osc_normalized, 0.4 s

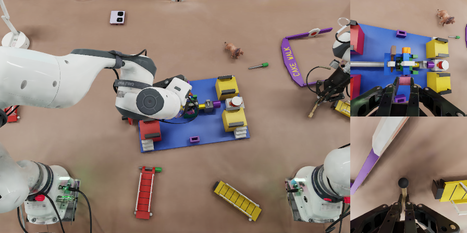R 361 -630 19, -40 29 -87, -59 -80 0, 7. L 266 -24 155, 31 -31 -90, 13 -92 37, 25. Camera -94 15 1027, 35 1 -94, 1 -100 -1

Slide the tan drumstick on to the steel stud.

[0.000, 0.000, 0.000, 0.000, 0.000, 0.000, 0.99, 0.001, -0.029, -0.065, 0.000, 0.000, 0.000, 1.00]
